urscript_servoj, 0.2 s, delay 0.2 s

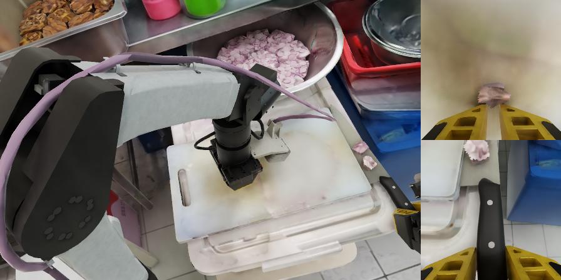R joints 5 90 24 15 -25 -27, 311 -135 14, 54 47 -70, 65 -76 0, 23. L joints -13 101 61 -56 1 30, 264 165 30, -10 1 -100, -68 -73 6, 10. Camera 51 26 561, 43 35 -83, 41 -90 -17
servoj([0.0788, 1.5640, 0.4242, 0.2642, -0.4369, -0.4754]) # right
rq_move(192) # right
servoj([-0.2346, 1.7582, 1.0624, -0.9730, 0.0095, 0.5155]) # left
rq_move(229) # left

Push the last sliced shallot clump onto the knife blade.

rq_move(255) # right
servoj([-0.3178, 1.9000, 1.2256, -0.9808, 0.0150, 0.3869]) # left
rq_move(228) # left
